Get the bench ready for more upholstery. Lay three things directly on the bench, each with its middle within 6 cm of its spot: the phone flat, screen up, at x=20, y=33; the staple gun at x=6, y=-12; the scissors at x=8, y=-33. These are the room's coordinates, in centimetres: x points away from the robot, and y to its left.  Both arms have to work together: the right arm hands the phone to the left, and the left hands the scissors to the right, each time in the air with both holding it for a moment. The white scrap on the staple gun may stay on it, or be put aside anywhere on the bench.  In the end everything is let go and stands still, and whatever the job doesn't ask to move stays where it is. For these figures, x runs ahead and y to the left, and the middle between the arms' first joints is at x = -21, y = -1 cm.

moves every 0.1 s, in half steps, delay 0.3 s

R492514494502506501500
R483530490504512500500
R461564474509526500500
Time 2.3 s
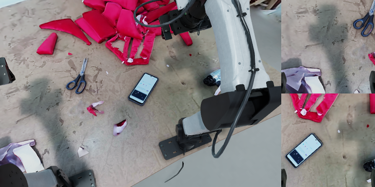C559 R525599368483587545593499536098 L396600318481588543593502536098

R447584468515542500500
R439600464523556502500
R441602476530572502500
R444602484535582505500
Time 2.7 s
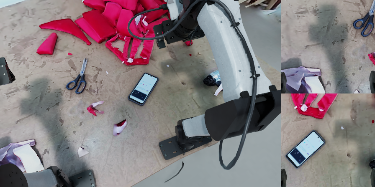C559 R516613361487588545595497532098 L396600318481588543593502536098

R444602488539588506500
R444604488540590509500
R443606486542590510500
R446604483542586510500
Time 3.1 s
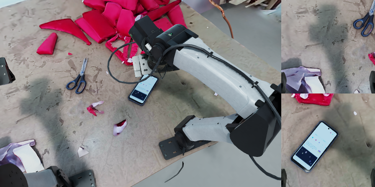C559 R505631353502585552599492511098 L396600318481588543593502536098

R449600477542580510500
R465572485537566510500
R475542491532550512500
R487502505527534512500
